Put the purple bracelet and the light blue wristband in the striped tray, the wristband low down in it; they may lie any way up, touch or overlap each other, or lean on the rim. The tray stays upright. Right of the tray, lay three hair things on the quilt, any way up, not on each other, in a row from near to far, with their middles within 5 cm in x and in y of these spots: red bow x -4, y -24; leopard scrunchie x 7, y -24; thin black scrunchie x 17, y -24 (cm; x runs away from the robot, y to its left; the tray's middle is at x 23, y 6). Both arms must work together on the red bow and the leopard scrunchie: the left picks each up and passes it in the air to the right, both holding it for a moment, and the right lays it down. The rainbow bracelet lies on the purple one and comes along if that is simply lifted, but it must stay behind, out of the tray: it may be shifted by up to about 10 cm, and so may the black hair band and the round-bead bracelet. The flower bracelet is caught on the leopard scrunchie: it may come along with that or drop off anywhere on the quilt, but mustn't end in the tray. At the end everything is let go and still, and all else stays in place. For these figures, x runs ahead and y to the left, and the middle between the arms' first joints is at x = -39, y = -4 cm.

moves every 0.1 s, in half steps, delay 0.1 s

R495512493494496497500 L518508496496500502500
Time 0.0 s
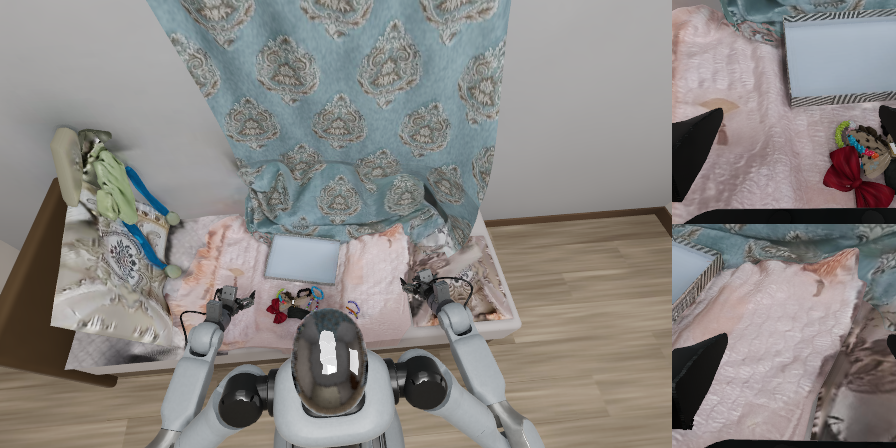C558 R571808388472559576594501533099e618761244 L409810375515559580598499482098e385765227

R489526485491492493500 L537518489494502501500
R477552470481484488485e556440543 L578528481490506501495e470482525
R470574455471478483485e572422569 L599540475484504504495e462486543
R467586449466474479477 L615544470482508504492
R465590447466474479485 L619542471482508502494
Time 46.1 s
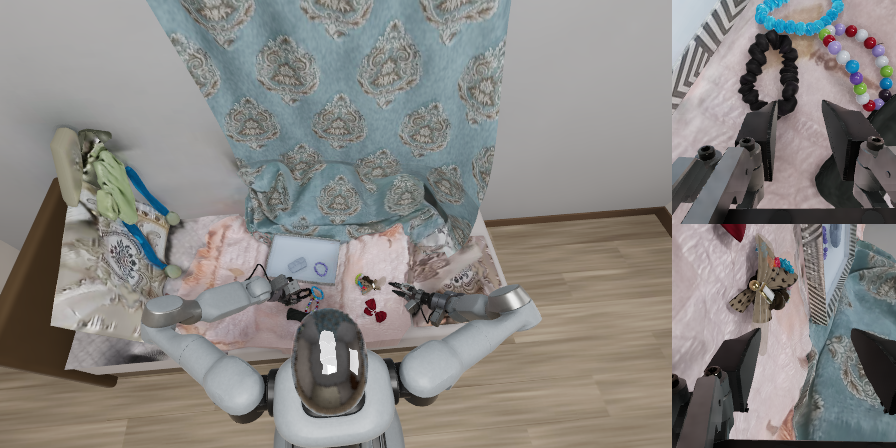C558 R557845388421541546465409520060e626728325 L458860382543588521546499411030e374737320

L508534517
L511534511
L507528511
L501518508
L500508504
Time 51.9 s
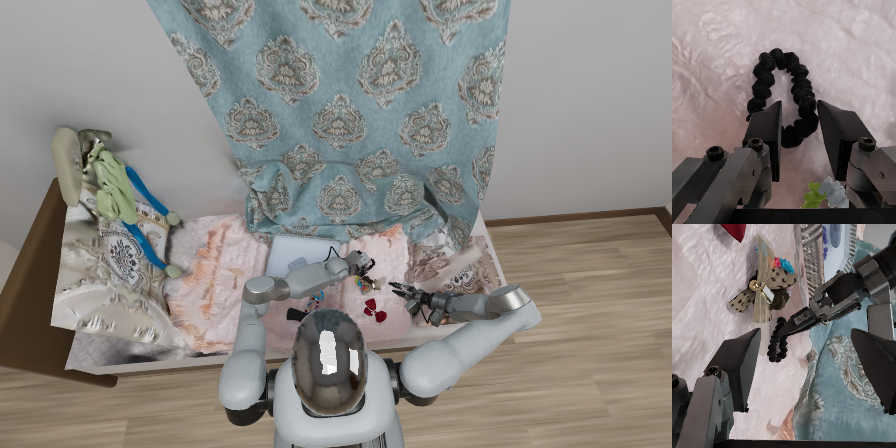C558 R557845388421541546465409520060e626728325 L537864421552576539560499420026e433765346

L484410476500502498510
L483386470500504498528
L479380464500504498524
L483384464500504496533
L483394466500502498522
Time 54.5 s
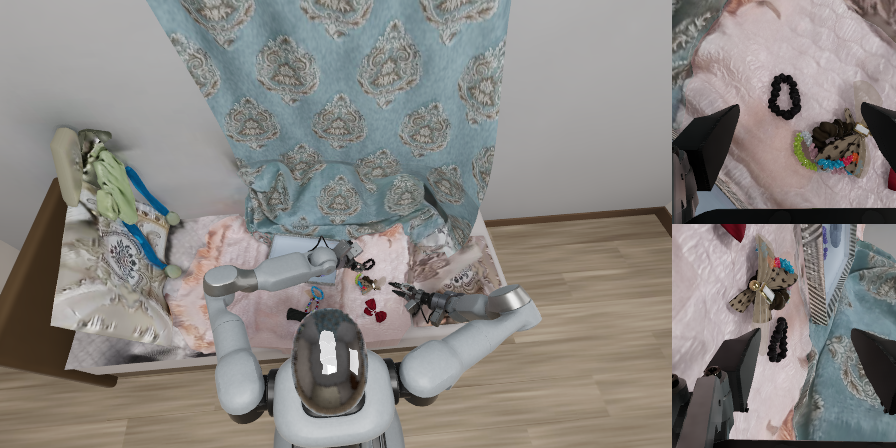C558 R557845388421541546465409520060e626728325 L526826413552576539560499420080e409745347

done
